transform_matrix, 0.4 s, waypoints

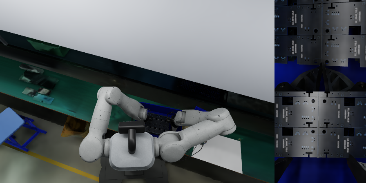R 228 -315 59, 5 18 -98, 97 -26 0, 82. L 282 -114 58, 9 -22 -97, -96 24 -15, 5. Camera -125 -15 1321, 48 -2 -88, -3 -100 1
right matrix: 0.255 0.966 0.048 0.228 0.949 -0.259 0.181 -0.315 0.187 0.000 -0.982 0.059; gripper: 0.082
left matrix: -0.262 -0.961 0.092 0.282 -0.946 0.237 -0.221 -0.114 0.190 -0.145 -0.971 0.058; gripper: 0.005

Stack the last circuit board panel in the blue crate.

right matrix: 0.240 0.969 0.055 0.232 0.944 -0.246 0.220 -0.301 0.227 -0.001 -0.974 0.060
left matrix: -0.260 -0.962 0.080 0.274 -0.940 0.233 -0.248 -0.129 0.220 -0.140 -0.965 0.058; gripper: 0.003
